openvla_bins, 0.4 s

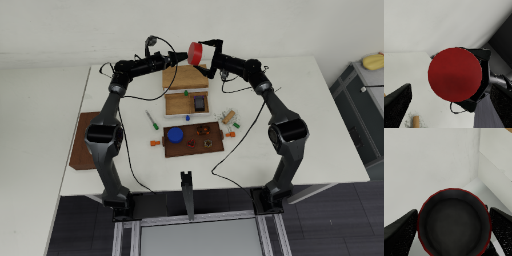R 30 -287 838, -82 -39 41, -21 88 42, 84. L -46 -273 823, 91 -32 26, 33 19 -93, 96. Camera 954, -1 -49 -87

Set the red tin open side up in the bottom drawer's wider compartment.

109 130 134 146 162 99 186 97 165 155 107 81 131 246
